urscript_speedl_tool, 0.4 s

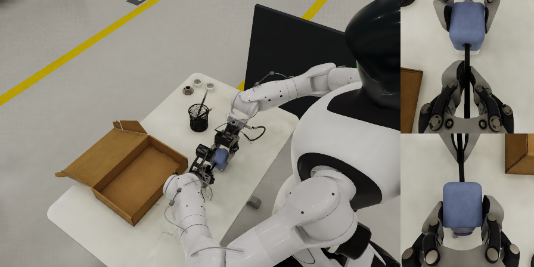R 75 1074 763, -40 68 -61, -84 1 55, 62. L 32 1068 692, 41 60 68, 86 0 -52, 7. Camera 1126, 0 77 64, 100 0 0

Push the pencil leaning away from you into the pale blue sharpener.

speedl(in_tool([0.000, 0.000, 0.000, 0.00, 0.00, 0.00]), a=5) # right
rq_move(200) # right
speedl(in_tool([-0.002, -0.001, -0.001, 0.00, -0.01, 0.00]), a=5) # left
rq_move(255) # left
